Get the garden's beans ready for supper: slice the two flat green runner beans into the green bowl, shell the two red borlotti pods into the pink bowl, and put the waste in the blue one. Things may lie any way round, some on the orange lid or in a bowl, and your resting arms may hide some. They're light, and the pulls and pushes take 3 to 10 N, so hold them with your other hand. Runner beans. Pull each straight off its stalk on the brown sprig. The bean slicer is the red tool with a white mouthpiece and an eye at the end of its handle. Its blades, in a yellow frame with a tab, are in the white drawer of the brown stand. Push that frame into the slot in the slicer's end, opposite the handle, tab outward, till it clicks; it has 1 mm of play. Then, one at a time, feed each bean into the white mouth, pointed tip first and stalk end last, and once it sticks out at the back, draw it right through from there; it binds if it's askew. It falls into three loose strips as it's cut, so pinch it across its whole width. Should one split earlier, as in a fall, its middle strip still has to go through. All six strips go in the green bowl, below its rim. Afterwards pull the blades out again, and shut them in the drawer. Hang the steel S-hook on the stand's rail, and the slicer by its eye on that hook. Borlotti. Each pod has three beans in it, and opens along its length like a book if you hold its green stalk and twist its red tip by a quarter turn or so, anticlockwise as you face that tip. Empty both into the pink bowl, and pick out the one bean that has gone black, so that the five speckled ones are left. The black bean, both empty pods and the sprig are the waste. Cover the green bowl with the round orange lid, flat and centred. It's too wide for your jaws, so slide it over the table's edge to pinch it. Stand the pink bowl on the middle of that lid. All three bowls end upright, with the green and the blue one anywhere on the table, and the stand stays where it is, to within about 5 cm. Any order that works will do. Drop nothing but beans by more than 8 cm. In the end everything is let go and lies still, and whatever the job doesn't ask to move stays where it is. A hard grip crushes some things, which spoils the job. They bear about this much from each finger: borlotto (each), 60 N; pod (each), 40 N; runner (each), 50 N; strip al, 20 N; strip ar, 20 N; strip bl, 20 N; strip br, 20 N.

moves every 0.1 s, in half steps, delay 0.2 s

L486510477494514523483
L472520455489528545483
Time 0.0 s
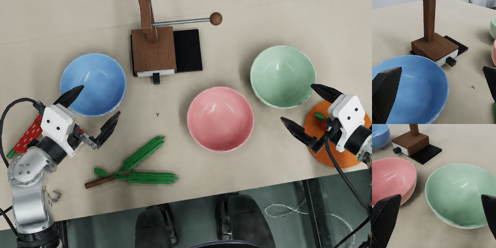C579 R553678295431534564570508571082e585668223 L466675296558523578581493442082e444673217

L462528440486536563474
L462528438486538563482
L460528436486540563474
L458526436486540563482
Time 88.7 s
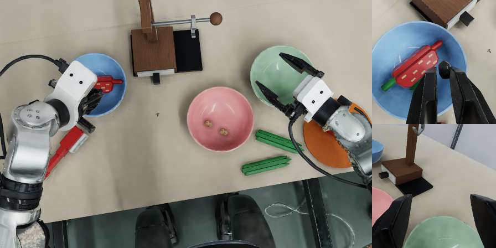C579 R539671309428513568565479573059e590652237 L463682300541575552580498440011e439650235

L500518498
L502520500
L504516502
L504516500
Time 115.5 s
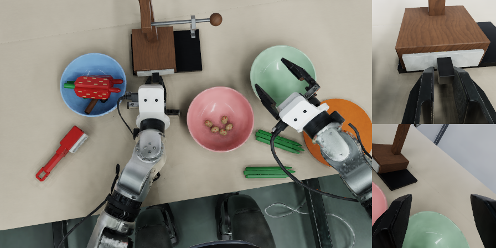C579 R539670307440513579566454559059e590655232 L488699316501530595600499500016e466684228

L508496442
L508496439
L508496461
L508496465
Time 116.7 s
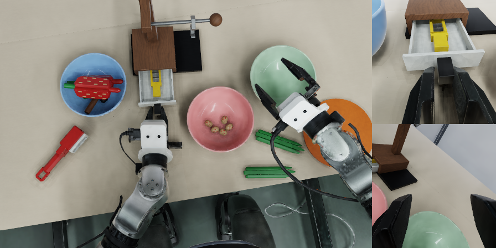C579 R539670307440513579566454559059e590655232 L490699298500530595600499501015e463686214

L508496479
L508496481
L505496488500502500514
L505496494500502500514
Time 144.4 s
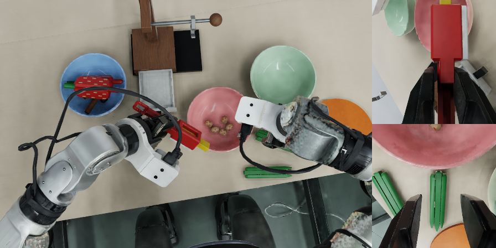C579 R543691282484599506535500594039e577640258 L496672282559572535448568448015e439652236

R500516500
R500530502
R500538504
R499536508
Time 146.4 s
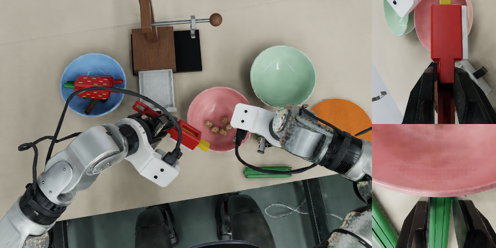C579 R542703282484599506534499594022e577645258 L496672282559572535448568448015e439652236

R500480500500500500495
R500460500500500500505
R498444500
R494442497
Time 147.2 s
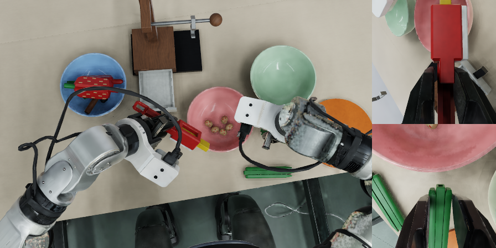C579 R543694283485599507535499594022e577639258 L496672282559572535448568448015e439652236

R496496500
R494496499
R496496500
hold
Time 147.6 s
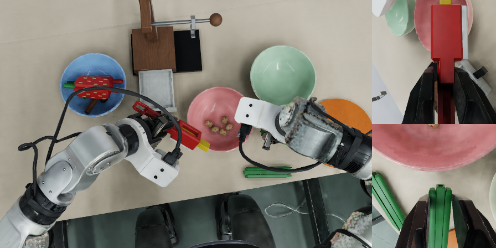C579 R543694283485599507535499594022e577639258 L496672282559572535448568448015e439652236

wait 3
R500492496518486518500 L518498502485504488490
R501484490535470534500 L534494501470506475490
R499478486548458547500 L548494499457510464490
R479470488553448553500 L549496497456510461490
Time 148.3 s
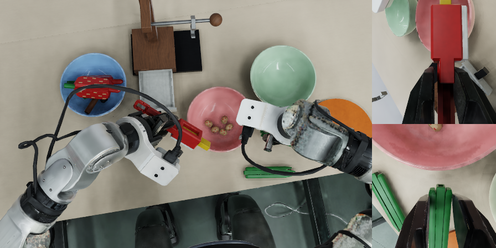C579 R546693281477597513531495595022e582637252 L499671283564571530451568445015e441653238

R475462493557448554500 L549494497456510461490
R471458493559446556500 L549492497456510461490
R473456487559450554500 L551488497455512463490
R482460480559454552500 L552488499455512463490
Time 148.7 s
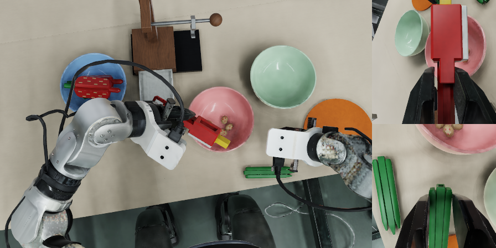C579 R545690279445579528509472595022e591631235 L507670283580560510463561430015e447657244

R483458468559458550500 L552486499453510463490
R486460460558462548500 L550486499453510463490
R483458450558466546500 L550484499453510465490
R481458446558470544500 L552484501453510467490
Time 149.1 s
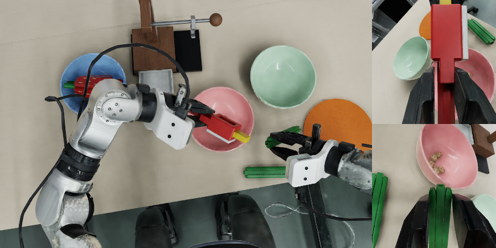C579 R542682276418545535500438579022e592629232 L516667283591541492471547417015e455660249

R478454442560476542500 L552484501451508467490e546502523
R474448441562480540500 L552484501451508469490e548500521
R470444439566484539500 L552484501451508469490
R464440438568486541500 L554484501451510469490
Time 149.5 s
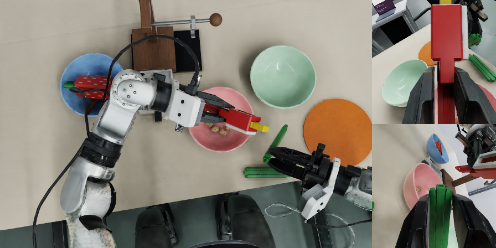C579 R538673269406509532509414550022e593633231 L524664284596519481476527407015e464662253

R462438436568488543500 L552484503451510469490
R462438436568488543500 L552480505453508469490
R464438442568490541500e506550480 L532486503470506479490
R467438448566490541500e504560480 L514492499487504491490
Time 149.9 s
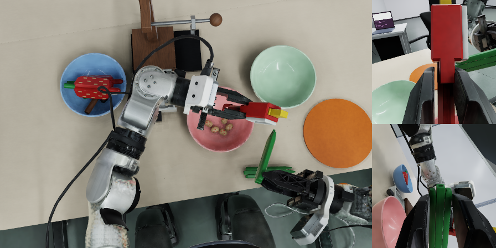C579 R531662259406473520529405513022e593637230 L534661285596494475475503403015e473662255

R485458486546494527500 L504494496
R500478520523496512500 L509492491
R508500525 L509492491502506498490
R507504513494502501500 L509492491502506498490
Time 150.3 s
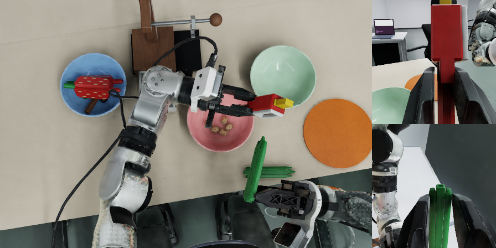C579 R527654256412453503546412485022e594644228 L534661287596489476475497403015e477662256

R506504503494502503500 L507494493
R504502500494502503500 L505498494
R504504500494502503500 L502498496
R502504498494502501500
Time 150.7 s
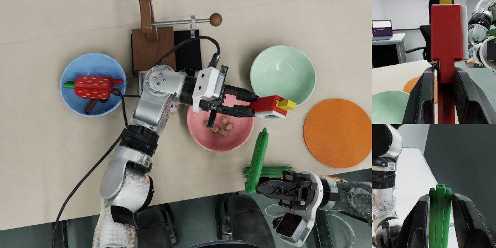C579 R527654257412453503546412485022e593645229 L535660286596488474473498404015e477662256

R502504498
hold
hold
hold
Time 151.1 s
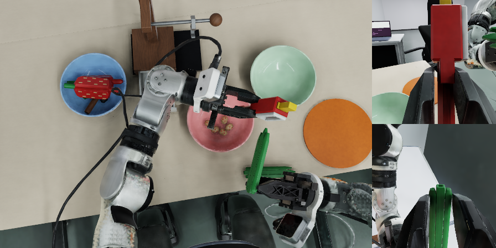C579 R528654257412453505546412487022e593645229 L536660285596488473472498404015e477662256

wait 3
R501498506
R505498513
R506498517498502500500
R508498519
R508498521
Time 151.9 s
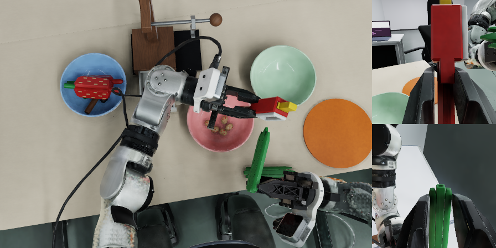C579 R528654258412452506547412487022e593645230 L536660285595488473472498404015e477662256

R506498521
R506500519
R506500519
R506500519
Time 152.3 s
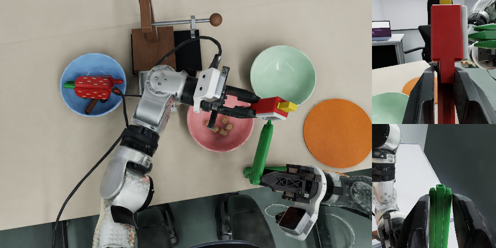C579 R529654261412453506546412488022e593645231 L535660285595488473472498404015e477662256

R506498519
R505498515
R501498508
R500500504
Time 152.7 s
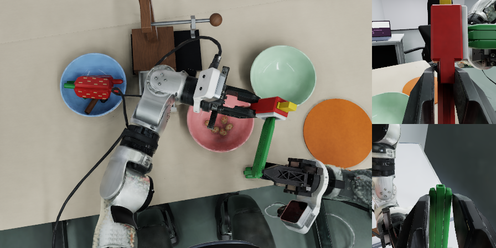C579 R530654264412453506546412488022e593645231 L535660285596488473472498404015e477662256

R500500504
hold
hold
hold
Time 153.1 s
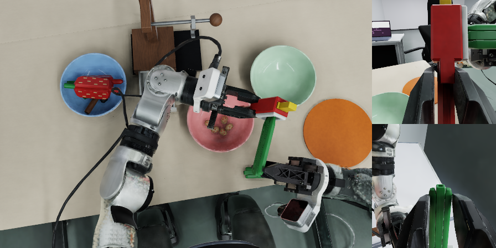C579 R530654264412453507547412488022e593646232 L535660285596488473472498404015e477662256

hold
hold
R499498506498502500500
R499496512
R502494518
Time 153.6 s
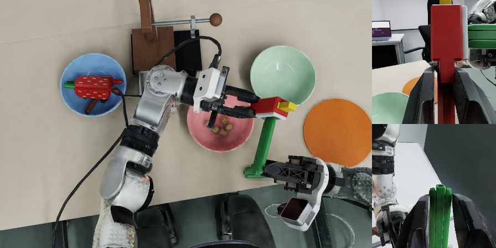C579 R530654264412453507546412488022e592646232 L535660285596488473472498404015e477662256

R506496521
R505498513
R503502508
R499504506
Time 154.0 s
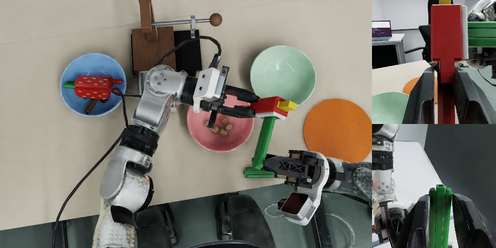C579 R530653267412453507546412488022e592646233 L535660286596488474473498404015e477662256

R499506506
R498506504
R501504506
R503502506
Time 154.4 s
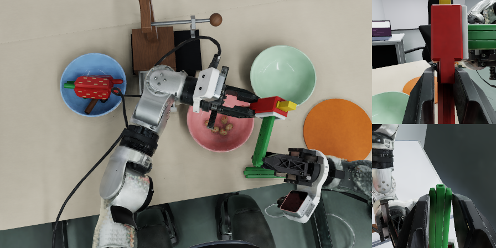C579 R530654268413452508547412488022e592647234 L535660285596488473473498404015e477662256

R503500506
R505498507
R504498504
R504500504
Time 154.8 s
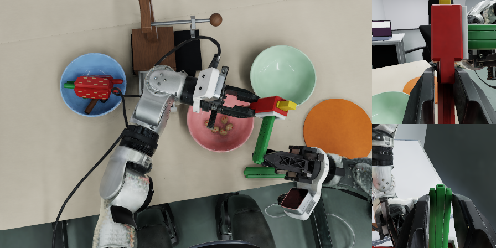C579 R531653269412452507547412489022e592648234 L535660286596488474473498404015e477662256

hold
hold
hold
hold
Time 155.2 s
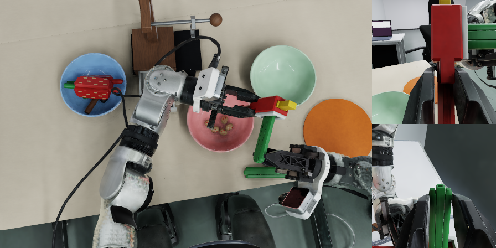C579 R531653269412453507547412489022e592647234 L535660286596488474473498404015e477662256

hold
R503498512498504498500
R504498524496506498500
R507498533496506498500
R509500535
R509500531
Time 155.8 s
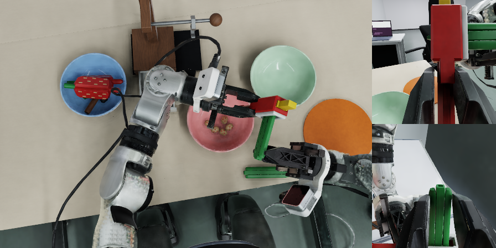C579 R531653272412454509545412489022e591648235 L535660286596488474474498404015e477662256

R508500521
R508500521 L499500494
R508500523 L499500494
R510500525 L498500496
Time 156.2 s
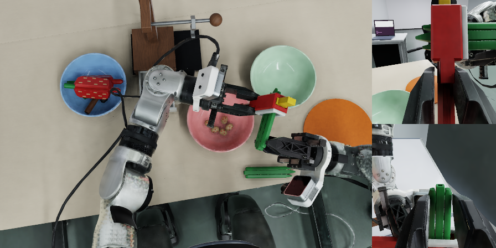C579 R532653275412454509546411491022e590649237 L535660287596488476475497403015e477662256

R510500525
R508500519 L502500504
R505500513 L501500506
R503500506
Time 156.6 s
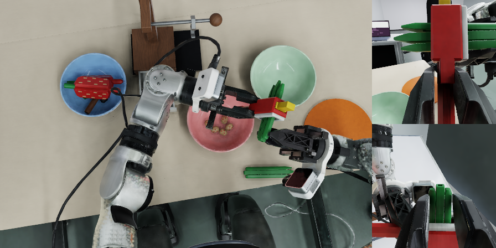C579 R533653278412454510545411490022e590649239 L535660285595488473472498404015e477661256

R502500504
hold
hold
R502498502502500500514
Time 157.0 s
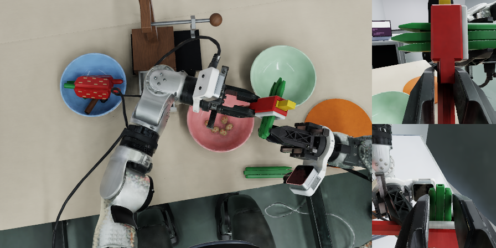C579 R533653279412454510545411490022e589650240 L535660286596488473473498404015e477661256

R502498502502500500514
R498498498500500500509
hold
hold
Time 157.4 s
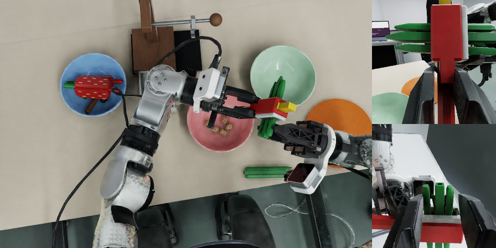C579 R534654280412454511545411488035e589650240 L535660285595488472472498404015e477661256

hold
R525512492
R548526487
R555528517494516501500
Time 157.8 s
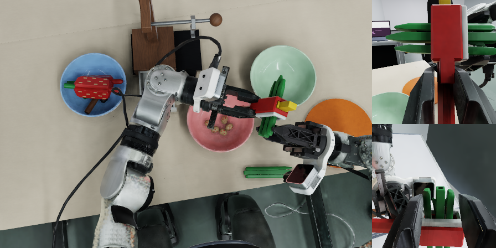C579 R534653279412453511546412489035e589650239 L535660285595488473472498404015e477661256

R549518553486530503500
R538506586479544506506
R532500600475552508506
R519498570483536506500e496516498
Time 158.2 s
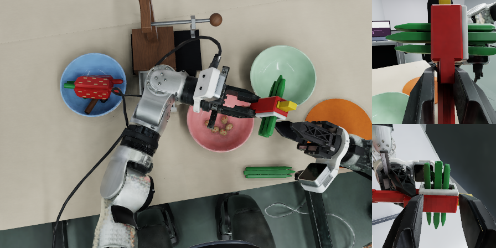C579 R543657286415454526545411488038e590650238 L535660285595488473472498404015e477661256

R511498535491518505500e498512496
R505500511
R504498504
hold
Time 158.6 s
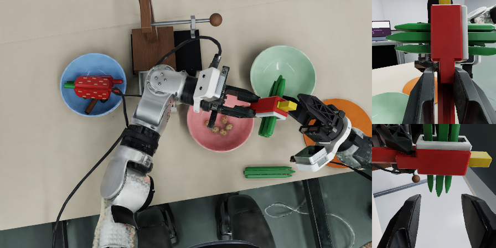C579 R545657294422454542545412487041e589652238 L535660285595488473472498404015e477661256

hold
hold
R487492505
R477486510
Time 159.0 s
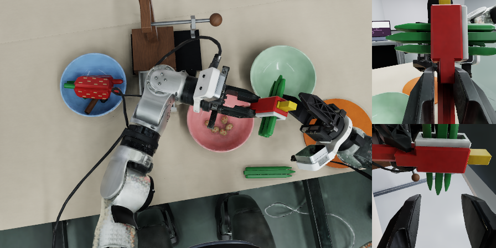C579 R545657294422454543545412487041e589652238 L535660285595488473472498404015e477661256

R475482508
R477484508
R479486506500498502500
R481486506
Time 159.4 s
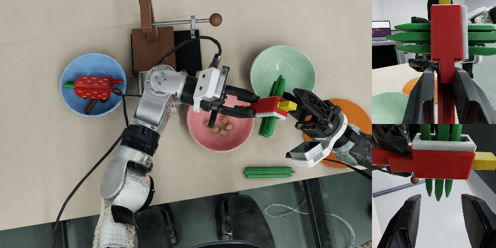C579 R542655296422454543545412488041e589652239 L535660285595488473472498404015e477661256

R483490504
R483492504500500502500
R483492504
R486490503
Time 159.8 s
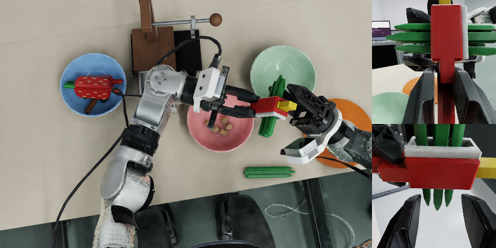C579 R539653297422454543546412488041e588652240 L535660285595488473472498404015e477661256

R490494501
R494496499
R496498500502498500495
R496498498502498500495
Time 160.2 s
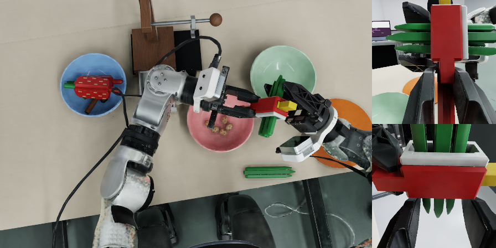C579 R538652298423453543546412488041e588653240 L535660285596488473472498404015e477661256

R498498498502498500490
R498500498500500500490
R498502498500500500490
R498502500500500500490
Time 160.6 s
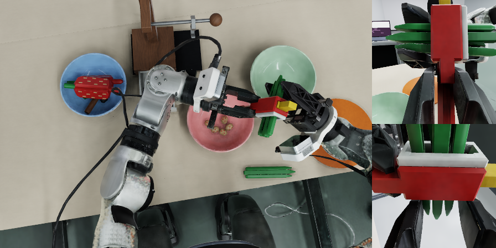C579 R537652298423453542547413487029e588653240 L535660285596488473472498404015e477661256

R500502500500500500490
R500502500500500500490
R500502500500500500495
R500502500500500500495
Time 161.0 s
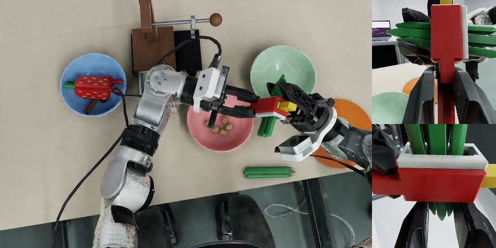C579 R537652298423452542547413487023e588653240 L535660285596488473472498404015e477661256

R500502500500500500495
R500502500500500500505
hold
hold
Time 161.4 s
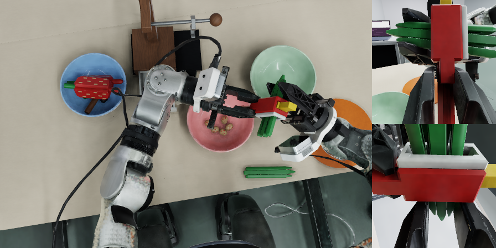C579 R537652297423452542547413487023e588653240 L535660285596488473472498404015e477662256

R497498506 L491496487
R495494512 L484492474
R494488518 L479488464
R498484520 L482484460
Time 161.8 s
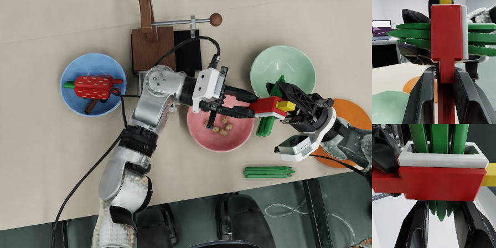C579 R536652298422453541547412488023e588653241 L534660284596489475474498403015e474663255

R500486516 L491486471
R502486516 L491488471
R502486518 L491490471
R500486516 L487490473
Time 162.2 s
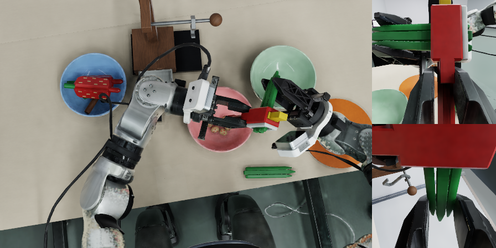C579 R535651300422453541547412489022e587653243 L531658280596489475474498403015e467666252

R501490510 L492492481
R499490508 L493494487
R499488508 L491494487
R499486508 L489494487e477498492
